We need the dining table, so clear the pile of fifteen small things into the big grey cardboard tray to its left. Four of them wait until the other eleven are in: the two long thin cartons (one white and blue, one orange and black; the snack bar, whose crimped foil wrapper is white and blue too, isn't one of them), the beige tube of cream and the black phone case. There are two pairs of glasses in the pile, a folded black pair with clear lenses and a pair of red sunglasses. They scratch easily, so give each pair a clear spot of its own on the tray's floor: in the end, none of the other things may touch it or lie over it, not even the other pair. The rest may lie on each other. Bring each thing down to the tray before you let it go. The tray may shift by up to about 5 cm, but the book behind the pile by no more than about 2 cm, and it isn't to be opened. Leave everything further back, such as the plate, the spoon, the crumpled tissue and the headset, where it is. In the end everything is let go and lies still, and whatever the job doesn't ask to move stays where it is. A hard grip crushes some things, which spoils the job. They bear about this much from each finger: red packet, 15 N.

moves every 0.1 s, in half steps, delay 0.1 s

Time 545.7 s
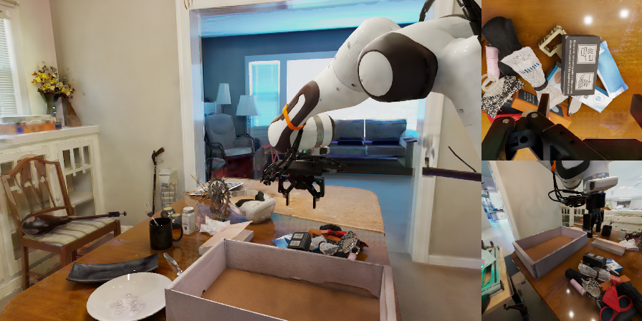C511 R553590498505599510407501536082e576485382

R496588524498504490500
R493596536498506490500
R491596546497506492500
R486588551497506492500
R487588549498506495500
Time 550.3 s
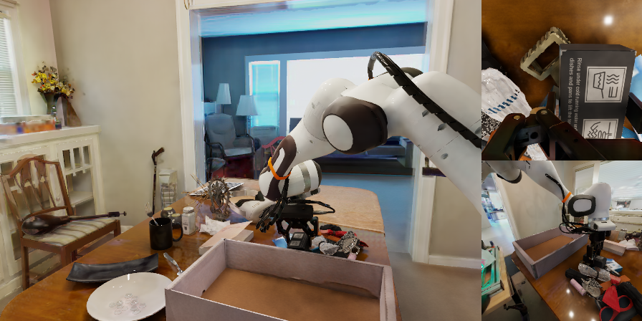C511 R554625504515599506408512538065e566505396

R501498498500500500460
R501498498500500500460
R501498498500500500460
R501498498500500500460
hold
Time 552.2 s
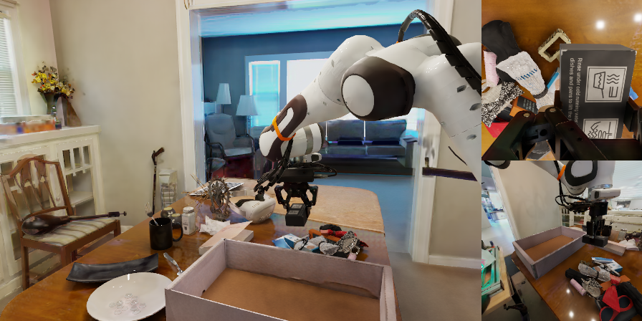C511 R550595499510599504408508537058e573490386

R495468426495500511490
R500480445497500507490
R499482458
R497484466500500504490
R495484472
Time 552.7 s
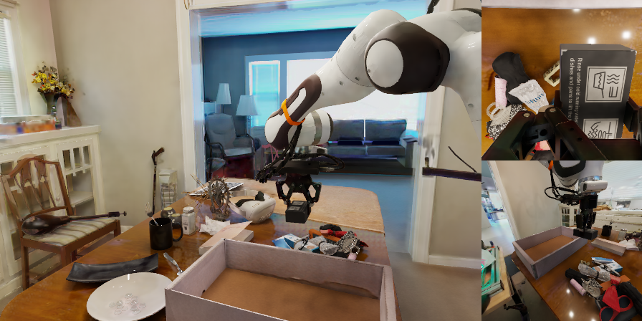C511 R549590487504600500407504537058e579482379

R496484479503500503490
R496484483
R497484486503502503490
R497486486
R499486488
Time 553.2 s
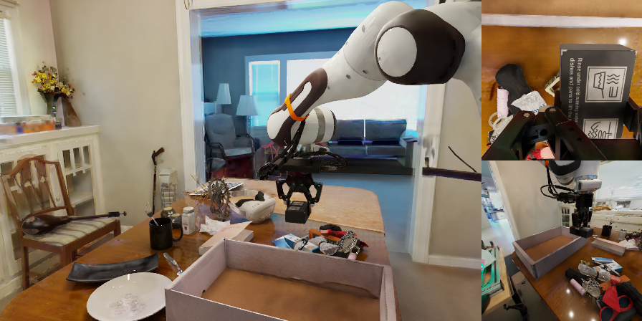C511 R548588482501600498407502537058e581479376

R498488495
R498490499
R500492504
R501494507
R500494509
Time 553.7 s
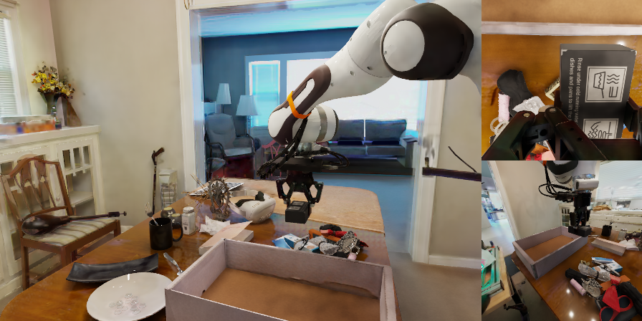C511 R547587480500600497407501537058e583478375

R500494509507500499490
R500494511
R500496509
R502498505
hold
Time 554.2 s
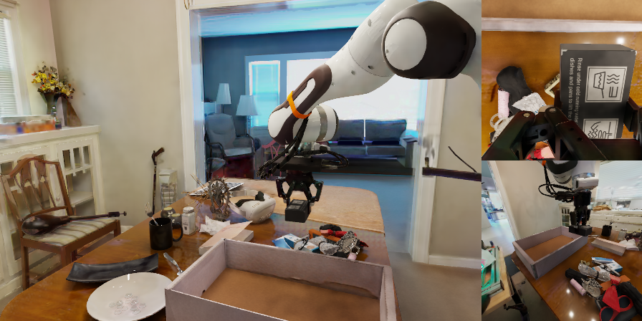C511 R547586481501600499407501537058e583477374

hold
hold
hold
hold
hold
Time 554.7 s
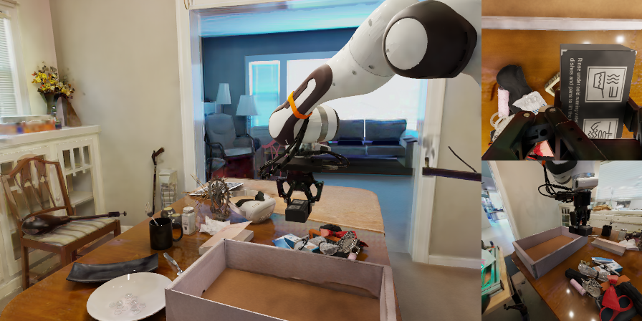C511 R548587481501600500407500537058e583477374

hold
R494502480
R489504460
R484508432
R479508412
R482508407
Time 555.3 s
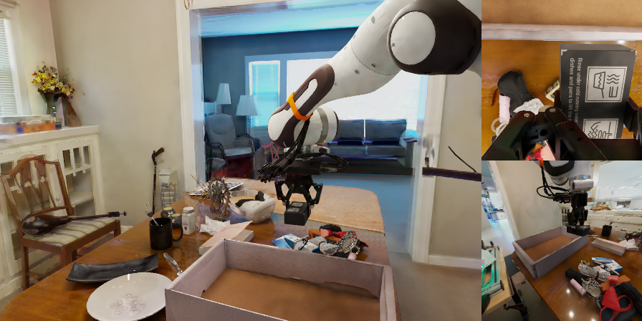C511 R546588476502600500407501537058e585475372

R482506402
R484506401
R483506399
R490502423
R487516429
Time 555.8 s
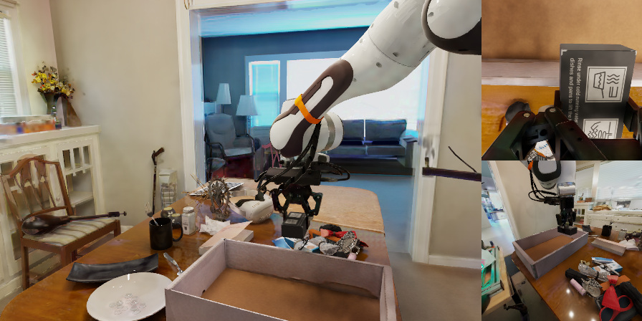C511 R542590459502600500407502536058e591471365

R488532433
R487546431
R487566451
R488580473
R489590495
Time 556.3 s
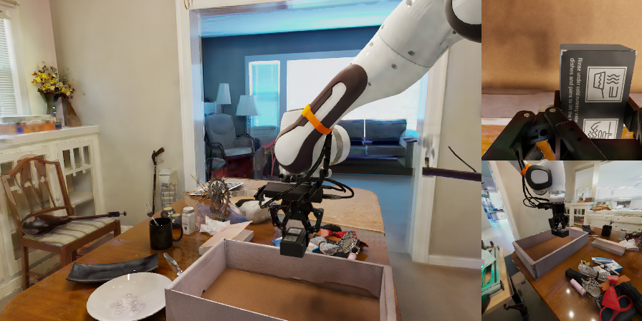C511 R540597447501600500407501536058e594469362

R492574509
R494582515
R495586517
R495590517
R497576516
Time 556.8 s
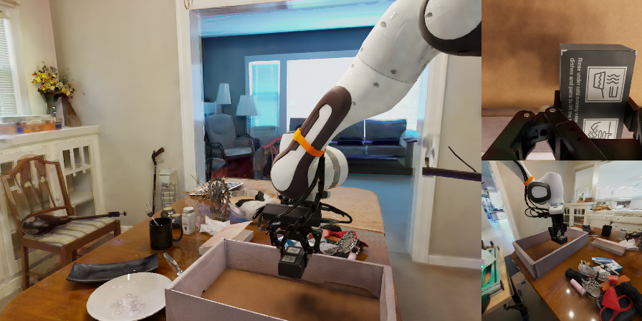C511 R539611445500600501407500537058e587472364

R499568517
R497560516
R496552518
R496546518
R497540516
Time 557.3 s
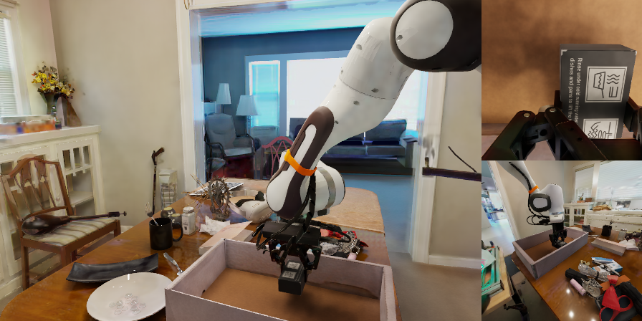C511 R539621445501600501407501537058e579476368

R499536513
R498532510
R499530508
R499528508
R500526509
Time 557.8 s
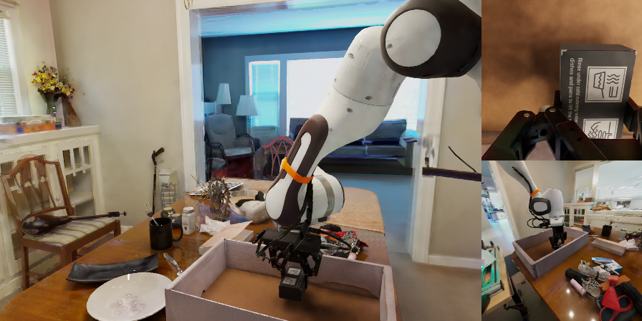C511 R539625444501600501407501537058e576478369

R500526509
R500524511
R498520510
R498518510497500503516
R498514510497500503516
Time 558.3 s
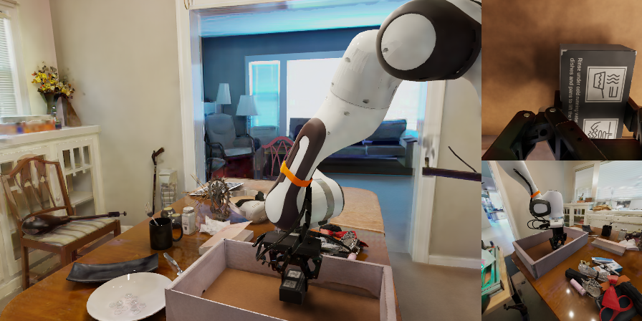C511 R540627444501600501407501537058e576479370

R498514510497500503516
R498514510497500503509
R497512512
R497510512
R496508509
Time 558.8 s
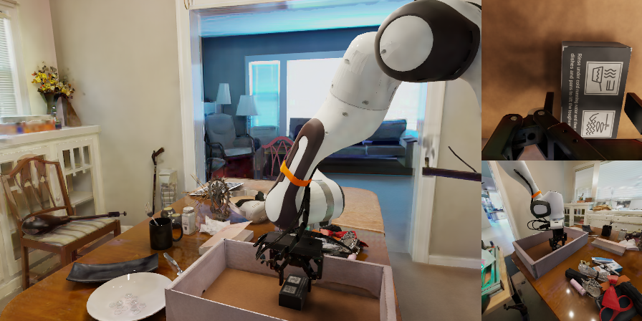C511 R540628445500600500407500537073e575479371

R496504505
R496502500
hold
R501496498
R502496496
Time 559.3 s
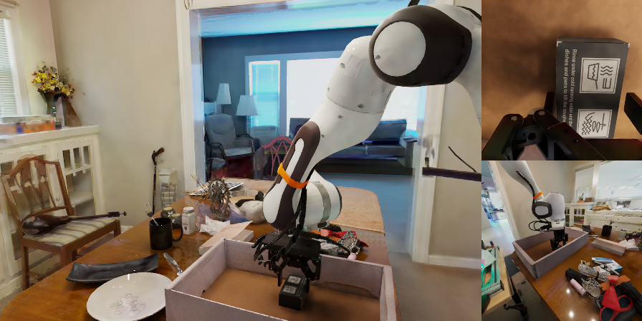C511 R539629446500600500407500537073e574481372

R502496496
R502496496
R502496496
R502496496
R502496496
R502496496
R502496496
R502496496
R502496496
R502496496
R503496497
R503498499
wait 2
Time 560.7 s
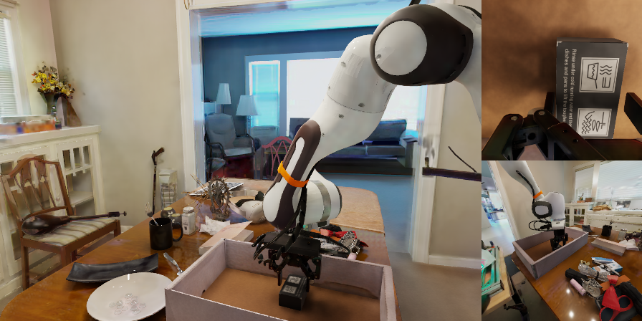C511 R539628446500600499407500537073e575480372

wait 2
R501478498
R501454498
R500420496
R499394493
R497366488
R497350486
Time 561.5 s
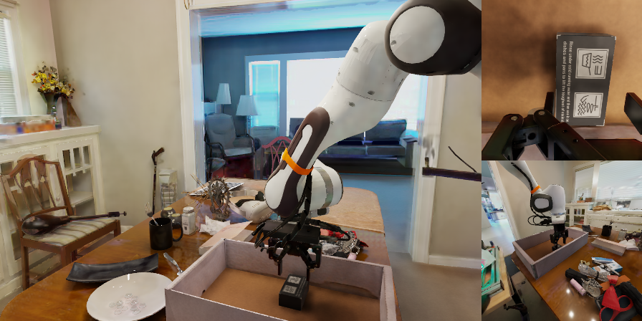C511 R539619446501600499407501537073e580476368

R512362499502492501489
R525378513502482501489
R543420536502470501493
R553452554503458499500
R561480570501448498500
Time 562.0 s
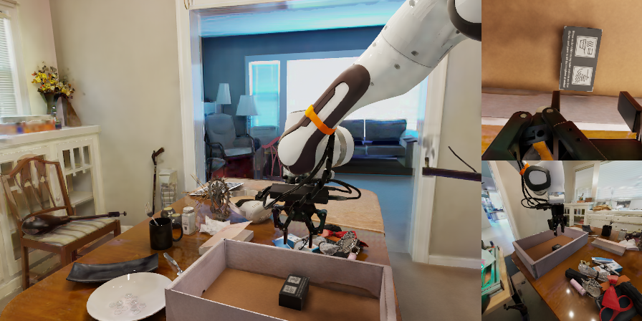C511 R543595448499600499404499527063e597469362

R564496583502444496500
R544500569502458496500
R541506575503460497500
R540508579503456497500
R529508567502464496500
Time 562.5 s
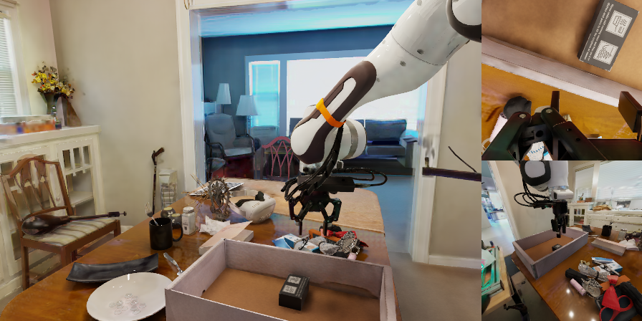C511 R554594457499600499400499502063e598469363

R538508578502460496500
R544508585502456496500
R534508572502464496500
R540510579502462496500
R544510583502456496500
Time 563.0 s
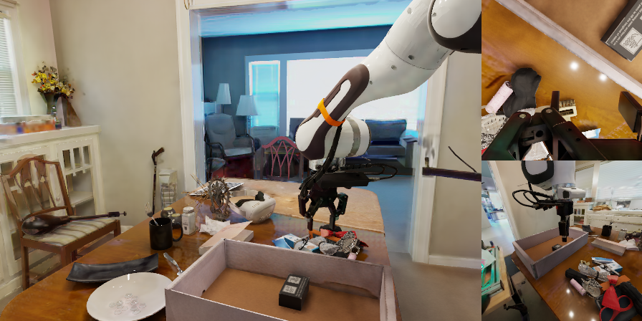C511 R562594466499600499402498479063e596471367

R532510571502464496500
R540510579502460496500
R542512584502456496500
R530512572502464496500
R535514579502460496500
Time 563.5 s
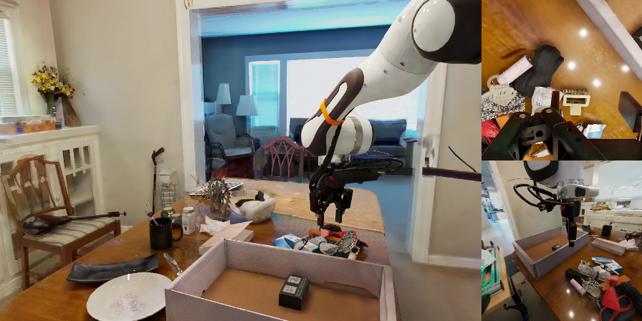C511 R571594476499600499410499457063e593473372

R540514583502456496500
R528514571501464498500
R538516578501460498500
R542520584501456498500
R530520572501464498500
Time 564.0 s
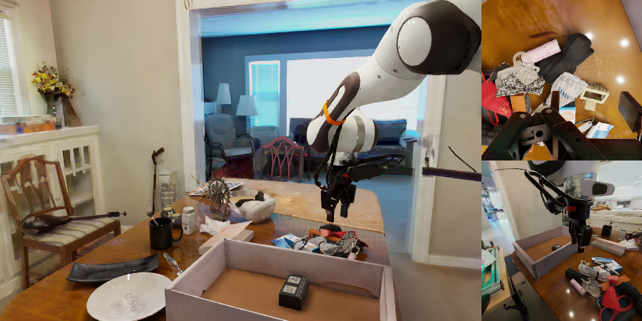C511 R579594485500600499422499437063e592476378

R535524579501460498500
R540528583501456498500
R528526571501464498500
R536530577501460498500
R540534583500456500500
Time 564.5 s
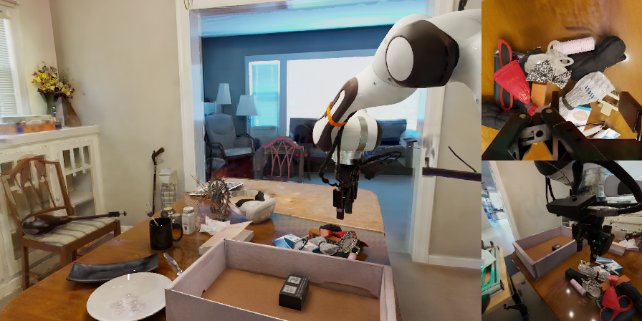C511 R588595495500600500438500421063e591480385

R528530571500462500500
R536534577500462500500
R534538576500460500500
R530536572500464500500
R529538569500466500500
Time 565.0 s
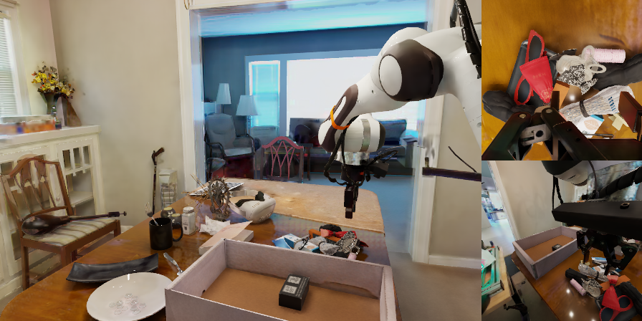C511 R595598504501600500458500409063e592485393

R522536564500470500500
R518534558501472503500
R513532554501476503500
R510528548501480503500
R505526539501484503500
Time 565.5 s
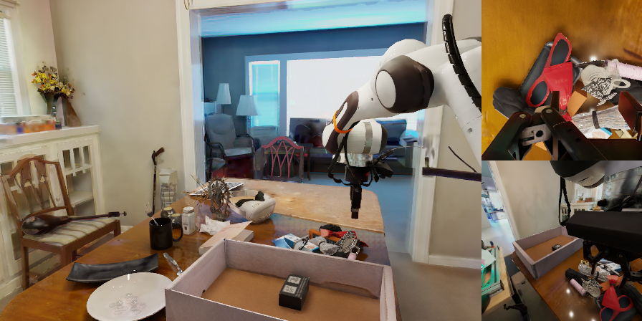C511 R601600511501600500473500404063e594490399

R502526536501486503500
R502526536501486503500
R504526535499486502500
R506526536499486502500
R505526533501490503500
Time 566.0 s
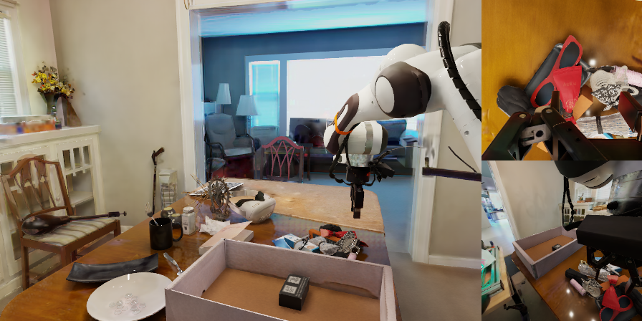C511 R603601514501600500480500402063e595493401

R501524529501492503500
R496524524
R494522524
R493522521
R493522521
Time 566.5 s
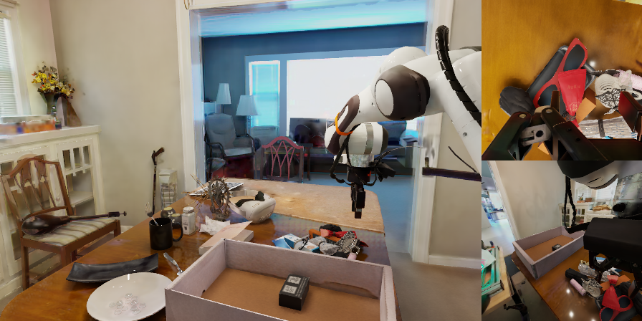C511 R604602515501600500482500402063e595494403

R496520518
R498514514
R500508509
R500500504
R498496499
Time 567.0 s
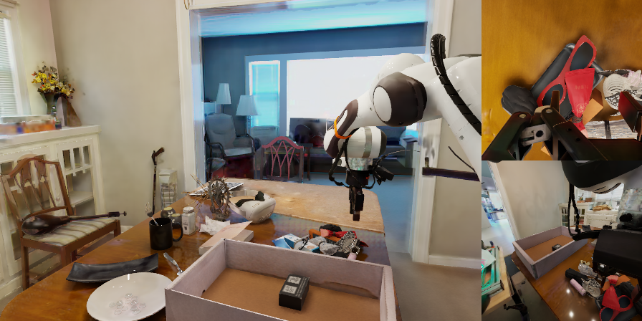C511 R603605518500600500484500401063e596497405

R499494497
R498496495
R498496495
R499496493
R499498493
R499498493
R499498493
R499498493
R499498493
R501498494
R501498494
R500498496
R500500496
hold
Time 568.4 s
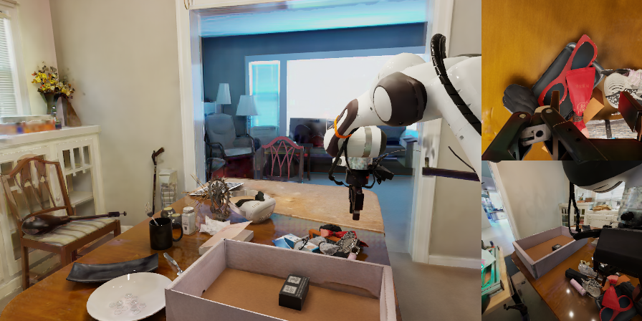C511 R603604518500600500484500401063e596497405

hold
hold
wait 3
R494498493501496492500
R488496484501492487500
R477492468503486477500
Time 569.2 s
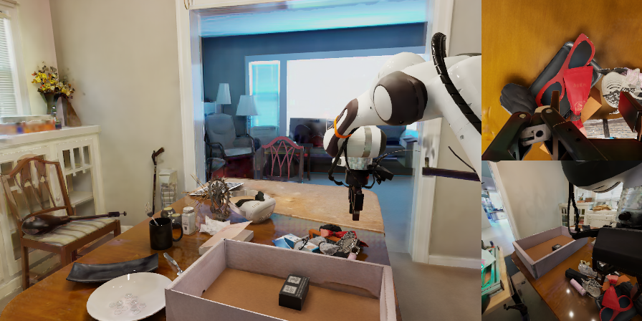C511 R602604517500600499485499401063e595496404

R474490460506482472500
R479490464508484473500
R482490466509486475500
R491490470510488478500
R500490476509490480500
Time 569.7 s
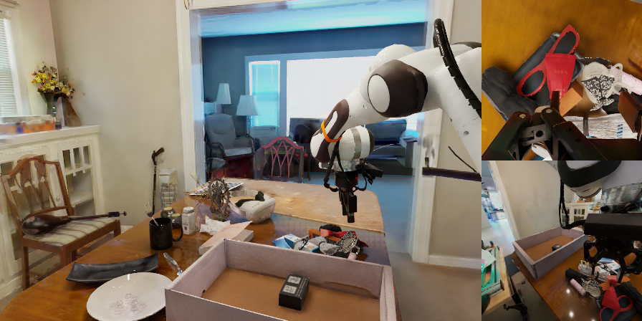C511 R596603510513599501496502400063e590492399

R502490481507492484500
R502490486508494486500
R504492495507496490500
R505492498508496491500
R505492498509496489500
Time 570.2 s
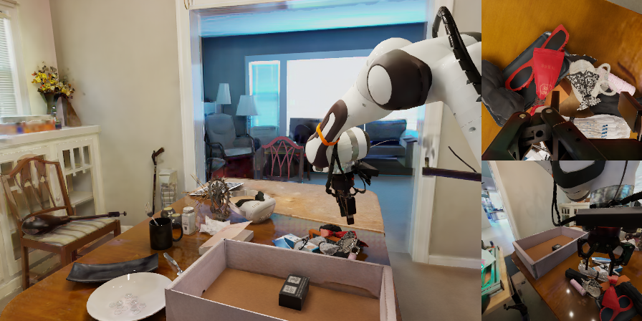C511 R593603505521598503502503400063e587488394

R503492497510496487500
R501492498507496488500
R501492503508498492500
R506492507507500494500
R510492511506500496500
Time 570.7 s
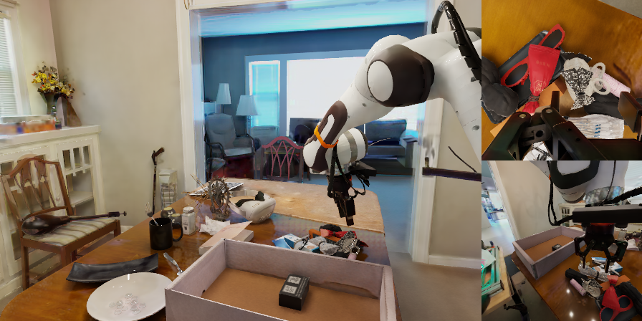C511 R592602503524597505505504400063e586487392

R512492512506502496500
R511492514506500496500
R508494512506500496500
R503498508
hold
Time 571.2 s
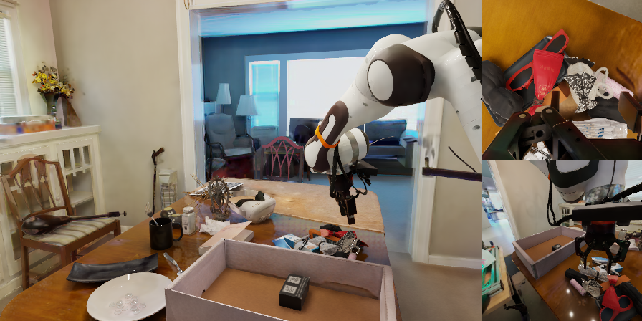C511 R594602504526596507505506400063e586487392

hold
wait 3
R505518509
R508534517
R512554516
R516568518
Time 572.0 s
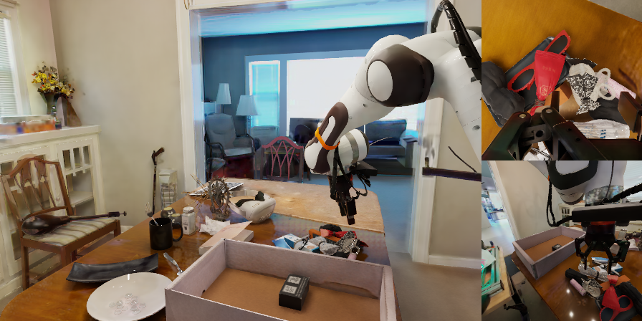C511 R594603505527596509505507400063e586487392

R512562516
R509558515
R503552514
R501546513498500505500
R498536514498500505500
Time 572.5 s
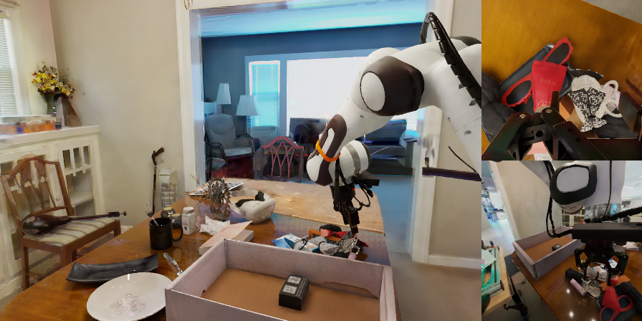C511 R597611506529595509505508400063e585491395

R498534514498500505500
R495532515499500506500
R495534515499500506500
R496532509498500505500
R497532503498500505500
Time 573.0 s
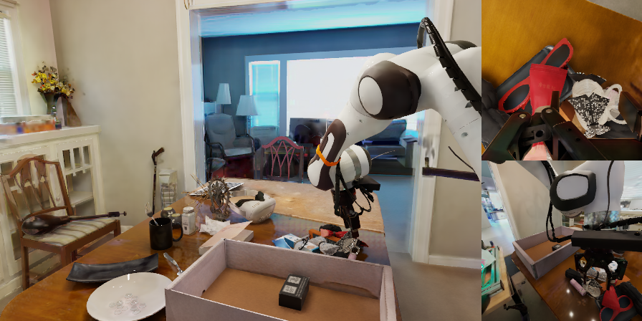C511 R598614506529595509505508400063e584492397

R496528500498500505500
R495524502498498505500
R494520504498500505500
R493518506499500506500
R493516506499500506500
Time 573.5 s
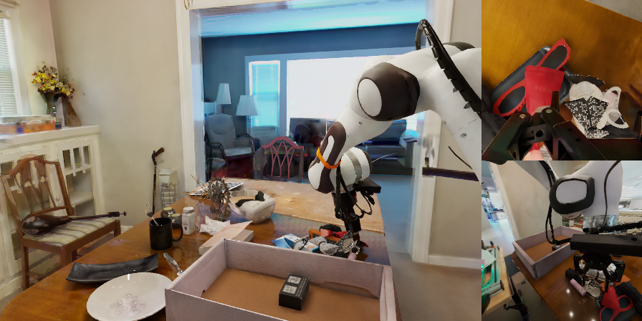C511 R599616505529595508505507400063e584493397

R493516506499500506500
R496514505498498505500
R498510505
R498506505
R499500508
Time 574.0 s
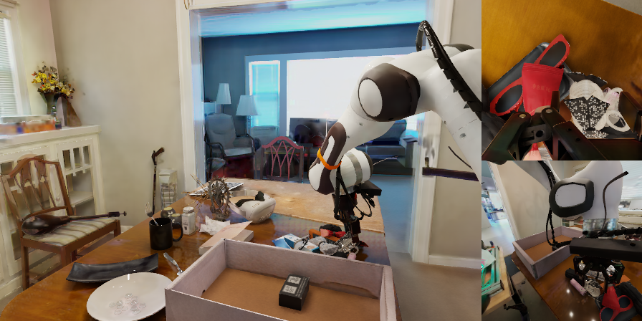C511 R598618505526596508504507400063e585493398

R497498507
R497498507
R498498504
hold
hold
